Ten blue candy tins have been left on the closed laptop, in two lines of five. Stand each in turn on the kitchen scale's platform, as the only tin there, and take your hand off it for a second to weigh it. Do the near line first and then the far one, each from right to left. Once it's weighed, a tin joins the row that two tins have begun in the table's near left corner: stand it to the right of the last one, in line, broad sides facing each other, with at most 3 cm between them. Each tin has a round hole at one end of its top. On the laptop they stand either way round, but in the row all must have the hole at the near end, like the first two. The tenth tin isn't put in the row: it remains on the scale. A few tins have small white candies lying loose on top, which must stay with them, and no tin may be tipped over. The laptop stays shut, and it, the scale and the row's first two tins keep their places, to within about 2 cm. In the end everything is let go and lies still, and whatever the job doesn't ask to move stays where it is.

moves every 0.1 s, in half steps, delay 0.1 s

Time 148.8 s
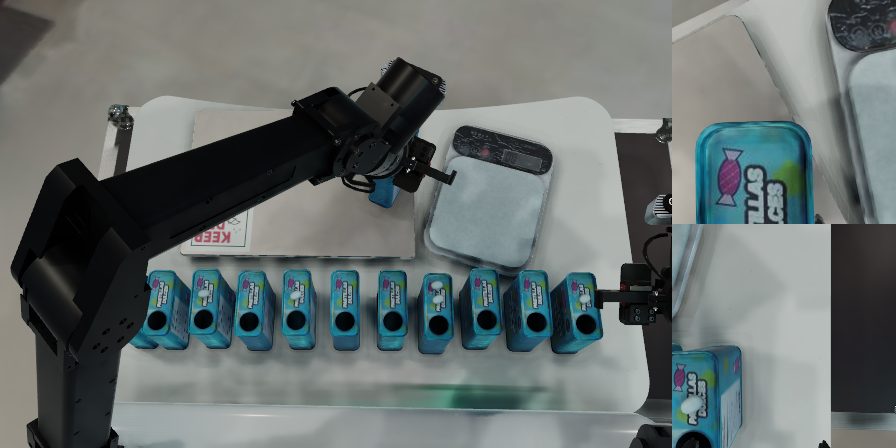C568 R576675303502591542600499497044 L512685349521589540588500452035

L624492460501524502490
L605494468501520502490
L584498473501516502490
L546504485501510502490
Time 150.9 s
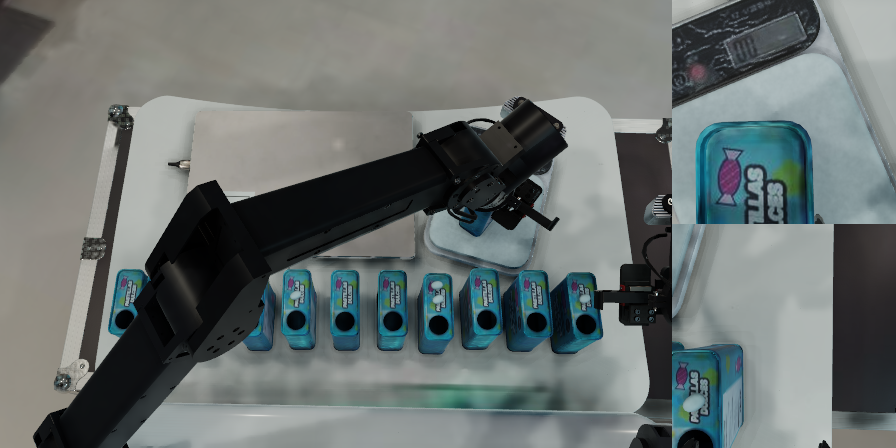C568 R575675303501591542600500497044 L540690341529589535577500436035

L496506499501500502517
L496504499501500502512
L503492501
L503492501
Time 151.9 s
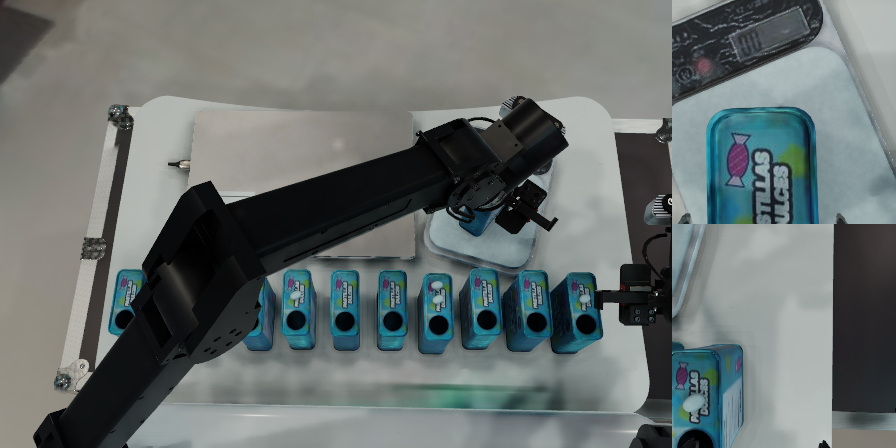C568 R575675303501591542600500497044 L539687340528589535577501436051

L469424462
L466452460
L476482476
L489496491
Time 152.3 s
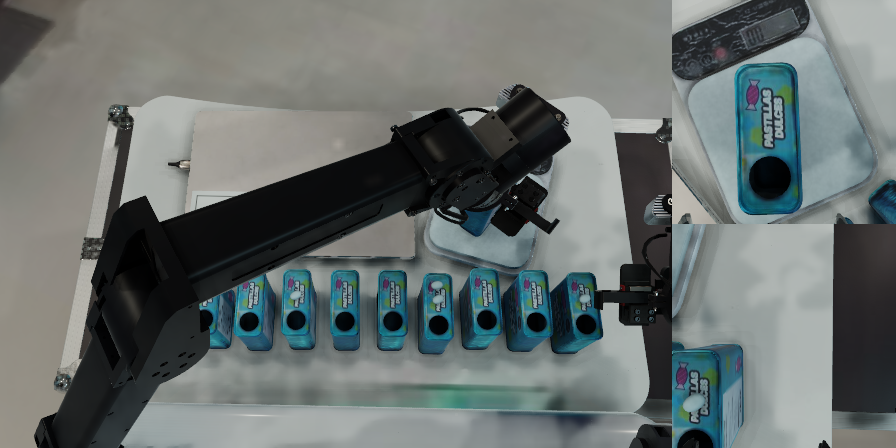C568 R575675303501591542600500497044 L534673334529589536576501435051

L495504497
L495504497
L496502499
L496502499
L496502499
hold
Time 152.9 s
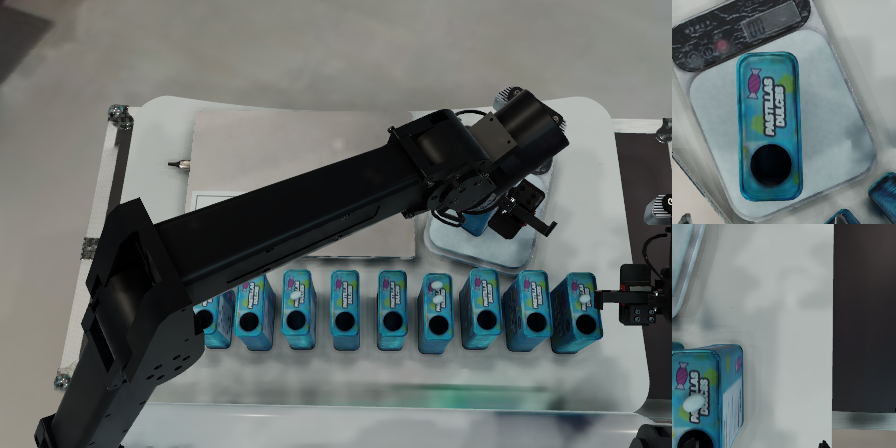C568 R575675303501591542600500497044 L533673333528589536577502436051

hold
hold
hold
hold
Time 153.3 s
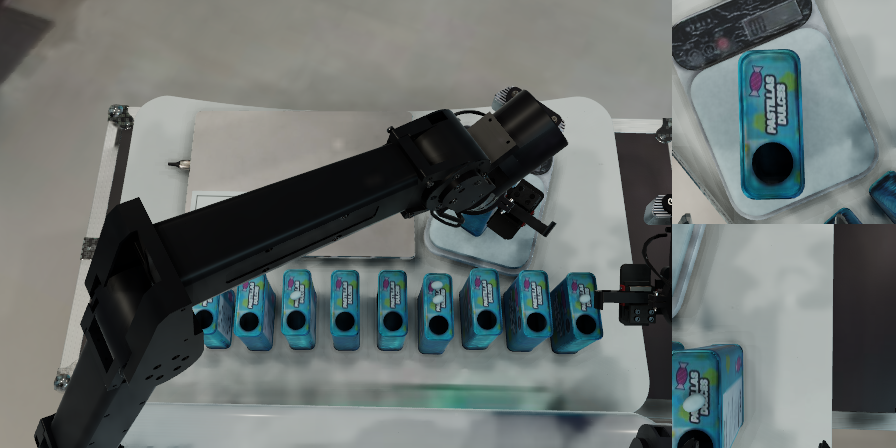C568 R575675303501591542600500497044 L533673333528589536577501436051

hold
hold
hold
hold
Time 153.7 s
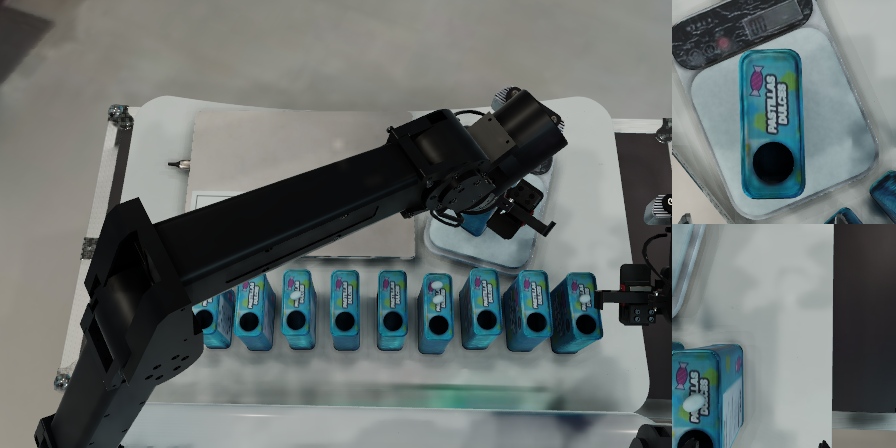C568 R575675303501591542600500497044 L533673333528589536577501436051

hold
hold
hold
hold
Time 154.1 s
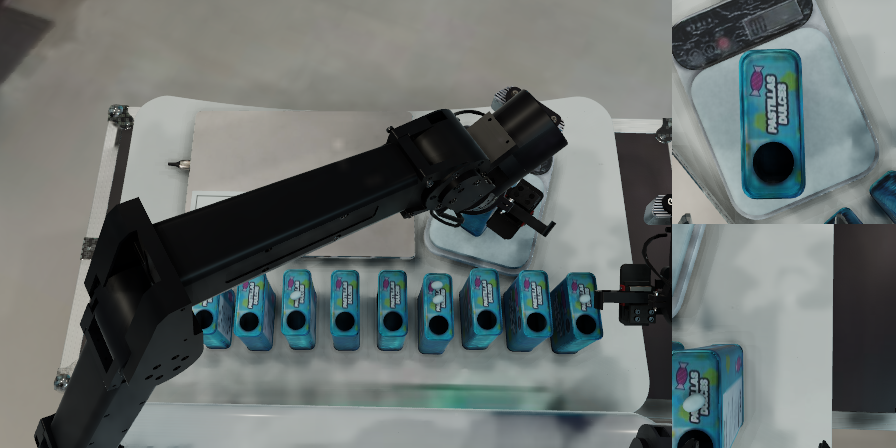C568 R575675303501591542600500497044 L533673333528589536577501436051

done
